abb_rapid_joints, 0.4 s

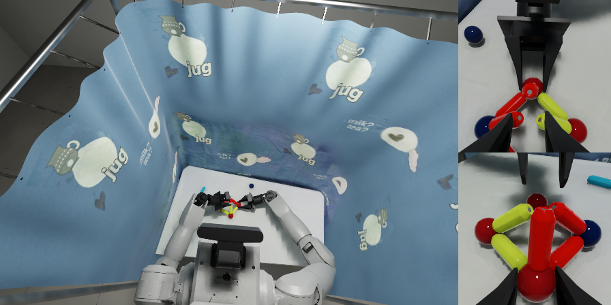R joints -19 -37 49 78 -22 15 68, 448 -53 26, -24 91 -34, 97 25 0, 34. L joints -6 15 -16 -107 -23 26 69, 437 15 90, 16 -77 -61, -97 -23 4, 30. Camera 53 12 1400, 49 2 -87, 9 -100 2
T_ROB_R: MoveAbsJ [-19.5,-37.4,48.7,77.9,-22.4,15.0,68.2], vmax, fine, tool0;
T_ROB_R: g_MoveTo 33.6;
T_ROB_L: MoveAbsJ [-5.9,14.6,-15.8,-107.0,-22.6,25.9,69.2], vmax, fine, tool0;
T_ROB_L: g_MoveTo 29.9;

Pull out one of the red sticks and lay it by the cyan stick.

T_ROB_R: g_MoveTo 27.0;
T_ROB_L: MoveAbsJ [0.9,16.2,-22.9,-104.0,-27.9,29.8,73.4], vmax, fine, tool0;
T_ROB_L: g_MoveTo 35.1;
